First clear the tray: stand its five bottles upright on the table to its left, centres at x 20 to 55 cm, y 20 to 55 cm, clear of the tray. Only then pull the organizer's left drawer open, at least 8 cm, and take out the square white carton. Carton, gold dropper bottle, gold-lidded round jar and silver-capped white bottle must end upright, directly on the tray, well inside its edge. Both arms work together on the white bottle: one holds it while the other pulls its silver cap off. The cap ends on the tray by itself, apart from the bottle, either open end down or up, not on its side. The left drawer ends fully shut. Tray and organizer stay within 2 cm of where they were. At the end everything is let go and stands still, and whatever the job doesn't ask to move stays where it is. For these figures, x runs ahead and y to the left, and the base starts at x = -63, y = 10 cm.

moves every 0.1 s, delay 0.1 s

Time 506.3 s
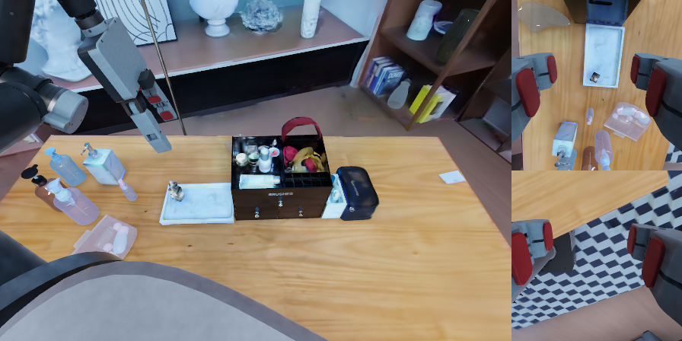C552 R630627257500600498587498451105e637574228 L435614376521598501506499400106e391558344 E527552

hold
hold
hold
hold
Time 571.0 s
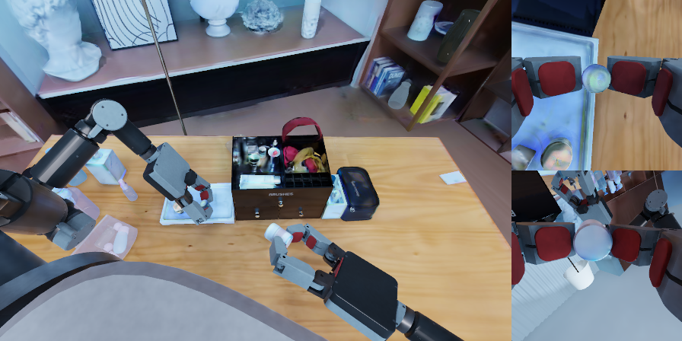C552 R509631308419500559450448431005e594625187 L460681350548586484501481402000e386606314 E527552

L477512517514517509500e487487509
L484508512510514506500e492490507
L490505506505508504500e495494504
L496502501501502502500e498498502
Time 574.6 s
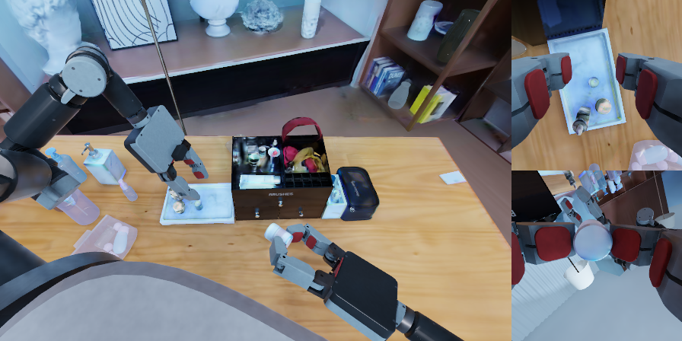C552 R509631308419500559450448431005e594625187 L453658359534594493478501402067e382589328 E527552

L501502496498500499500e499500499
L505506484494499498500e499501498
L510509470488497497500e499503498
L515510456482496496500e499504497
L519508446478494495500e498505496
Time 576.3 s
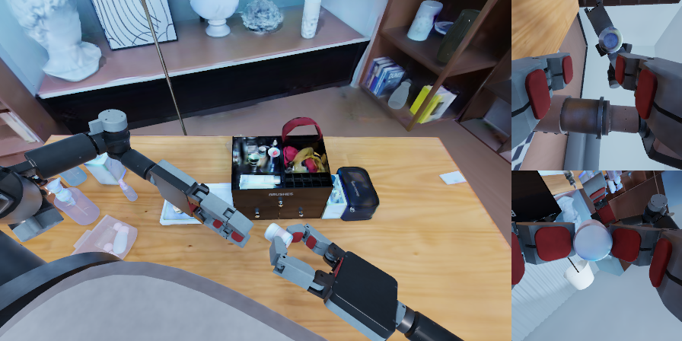C552 R509631308419500559450448431005e594625187 L493635311585511449509401493066e377598318 E527552

L507494518486491500500e498502496
L504496511492495500500e499501498
L501499504e498500498
hold
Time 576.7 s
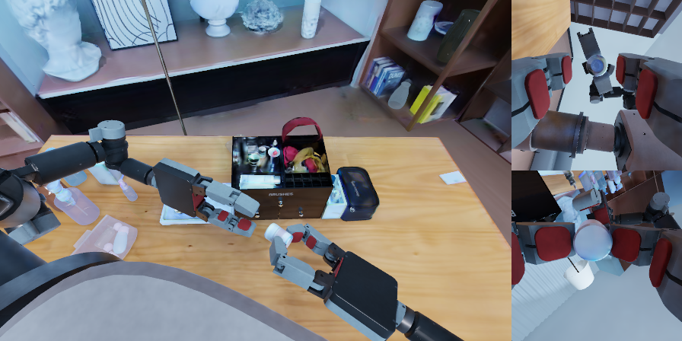C552 R509631308419500559450448431005e594625187 L496632317591503459508401511067e377598317 E527552

hold
hold
hold
hold
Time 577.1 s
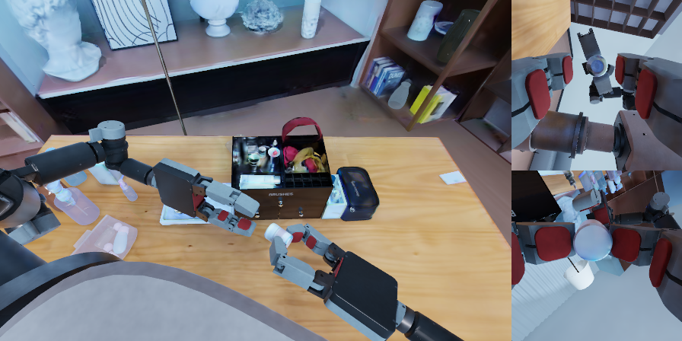C552 R509631308419500559450448431005e594625187 L496632317591503459508401512066e377599317 E527552

hold
L505499496
L509498492
L509498490
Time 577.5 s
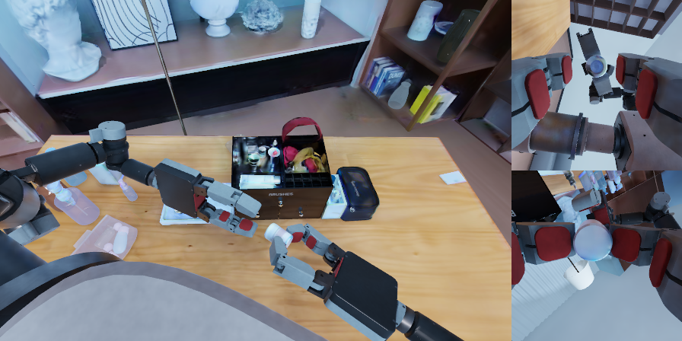C552 R509631308419500559450448431005e594625187 L497632316591503459508401512066e376599316 E527552

L509498491
L509498491501500500500
L509498491
L509499491
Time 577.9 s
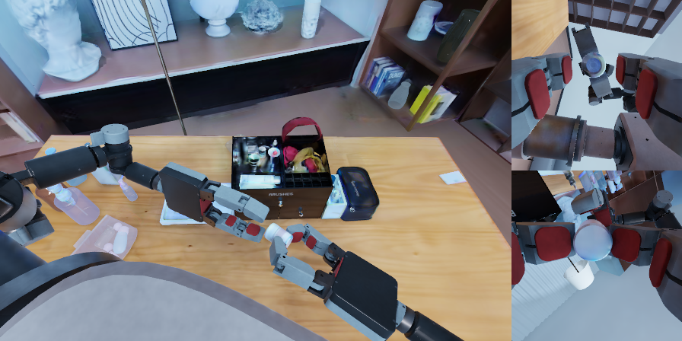C552 R509631308419500559450448431005e594625187 L502630313591502459508401511067e375599315 E527552

L509500492
L509500492
L510499492
R500500500500500500540 L506499495500500500460
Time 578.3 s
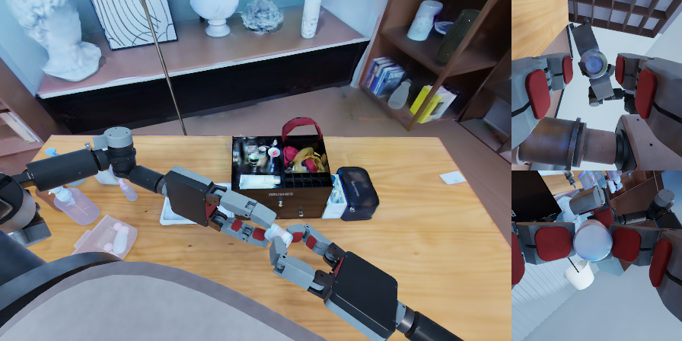C552 R509631308419500559450448431005e594625187 L506631309591503459508401511065e375600314 E527552

R500500500500500500540 L501500498500500500460
R500500500500500500540 L500500499500500500475
R500500500500500500533 L500500500500500500484
R500500500500500500521 L500500500500500500495
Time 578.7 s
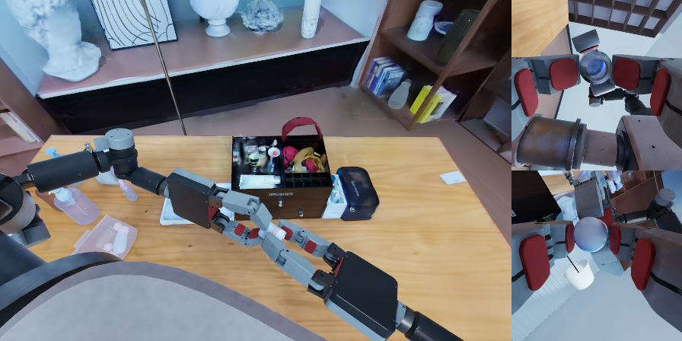C552 R509631308419500559450448431064e594625187 L506631308591503459508401511008e375600314 E527552

R500500500500500500505
R503500498 L495500504
R505500496 L490500507
R506500495 L490500508
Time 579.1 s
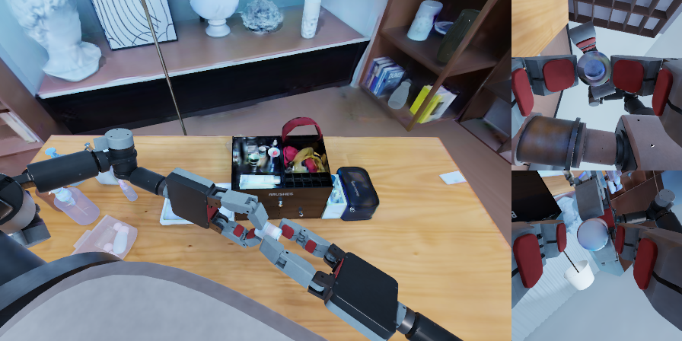C552 R510631307419500559450448431073e594625187 L505631309591503459508401512005e375600314 E527552

R505501496 L491500508
R508485494500500500536 L489479509
R510468492500500500533 L488458509
R506481495501500500510 L493475505
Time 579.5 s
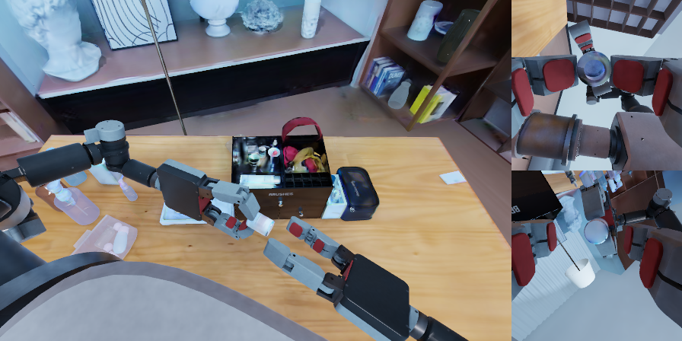C552 R513627305420500559450447432102e596625184 L501624313591503459508401511005e373597315 E527552

R501495498 L498496501
hold
hold
hold
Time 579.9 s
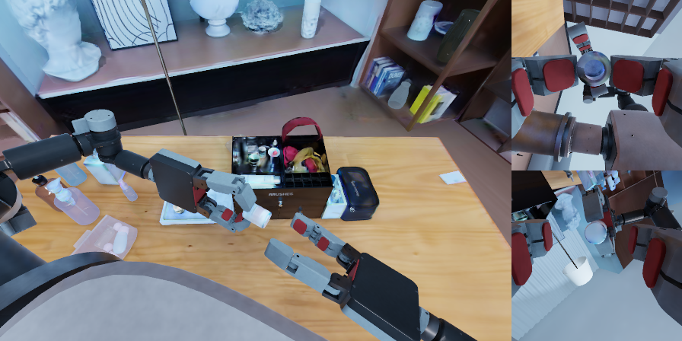C552 R514623304419499559450448431106e598624183 L499620314591503459508401511005e370593316 E527552

L499502499501500500500e500499500
L498508497506502501500e501499502
L496517495513505501500e505500505
L493524495519508500500e508499508
L490531497523510500500e509498510
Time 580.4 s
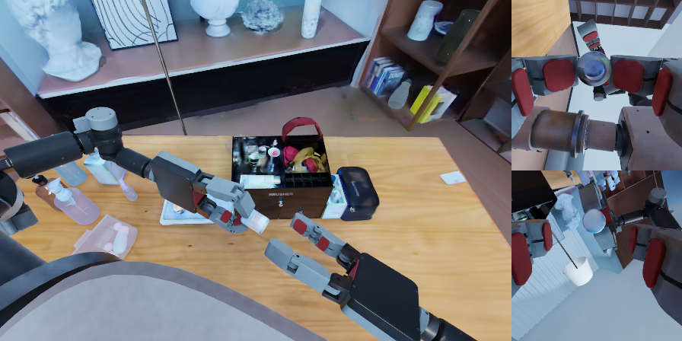C552 R514623304419499559450448431106e598624183 L498626312589510455510401497005e371593317 E527552

L487538500527512501500e510497511
L483542504530514502500e511496512
L479546511533516501500e512495513
L474548520534519502500e514493515
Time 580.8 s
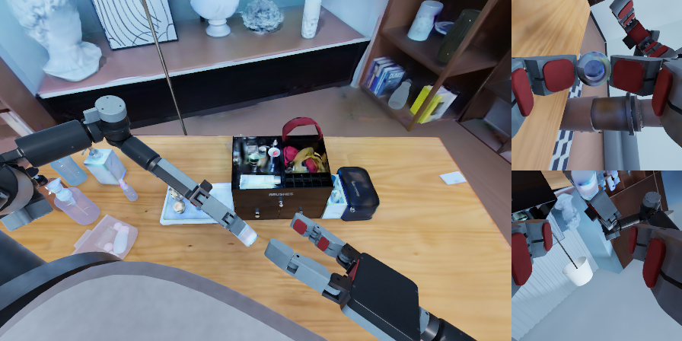C552 R514623304419499559450448431106e597624183 L491644313578533447506412453005e376591322 E527552

L469546530535520503500e515491516
L466542538534521504500e514490515
L462538547533522505500e516488516
L460530555532523506500e516487516
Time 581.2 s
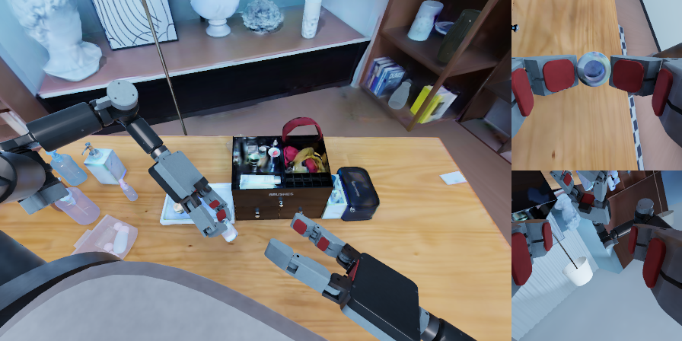C552 R514623304419499559450448431106e597624183 L476664326559565451487448416005e382588329 E527552

L460522559529522507500e515487515
L460513561527522508500e515486513
L462505561524520509500e513486512
L466498556520517509500e511487510
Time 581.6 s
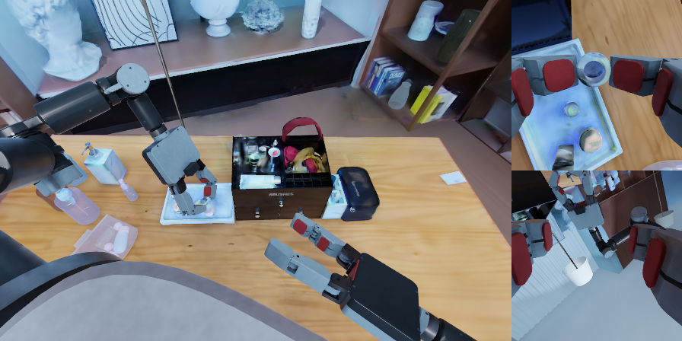C552 R514623304419499559450448431106e597624183 L457673352535588468460484410005e388582335 E527552

L470494550517514508500e509488508
L475492540513511507500e506490506
L482492529509508506500e505493504
L490495518506505503500e503496502
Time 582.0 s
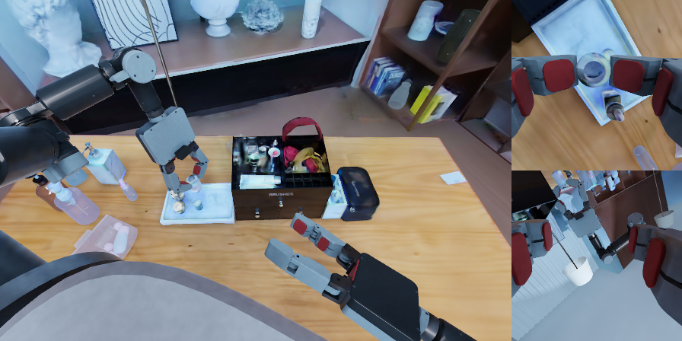C552 R514623304419499559450448431106e597624183 L445671371519597485443498418005e391577338 E527552

L498498506e500499500
hold
hold
hold
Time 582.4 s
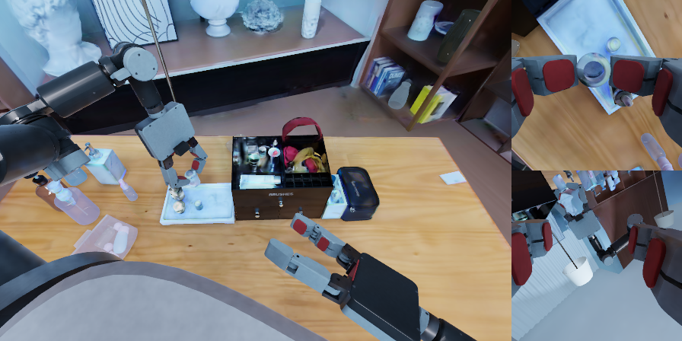C552 R514623304419499559450448431106e597624183 L443670374517598488440501420005e392577339 E527552

hold
L500505499
L500510499
L500512500
L500512500
L501512499
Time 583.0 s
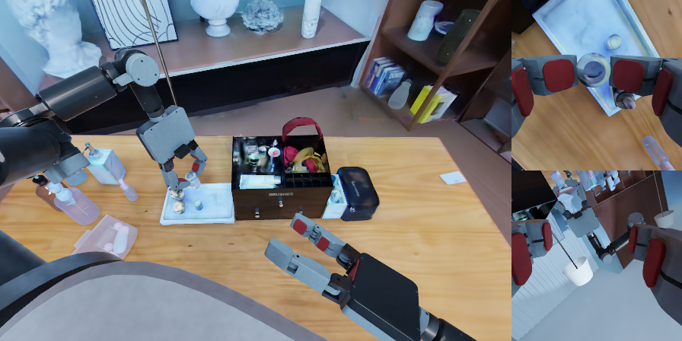C552 R514623304419499559450448431106e597624183 L443673374517598488440501420005e392578338 E527552

L501512499
L500511499
L500511499
L500512500
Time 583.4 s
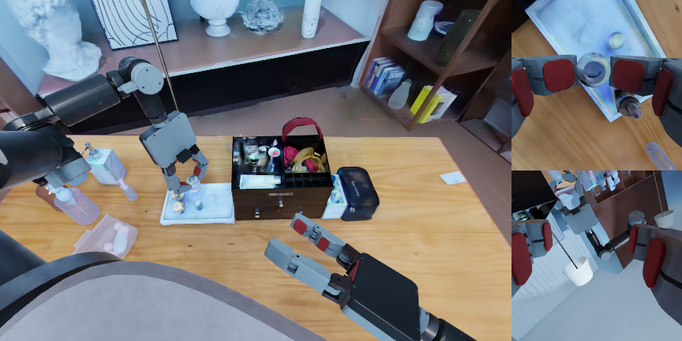C552 R514623304419499559450448431106e597624183 L443678374517598488440501420005e392580337 E527552

L501512499
L501511499
L500511499
L500507500499499500540
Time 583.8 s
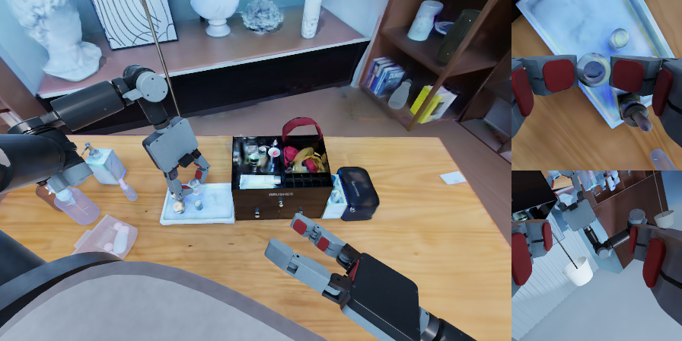C552 R514623304419499559450448431106e597624183 L444683374517598488440501420005e393582337 E527552

L500502500499499500540
L500499500500500500540
L500499500500501500522
L500499500500500500510
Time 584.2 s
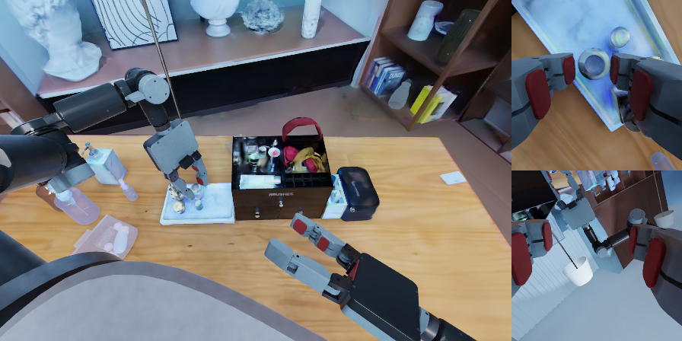C552 R514623304419499559450448431106e597624183 L443685374517598487441500420059e394583337 E527552

hold
L499492501
L498485502
L497483503
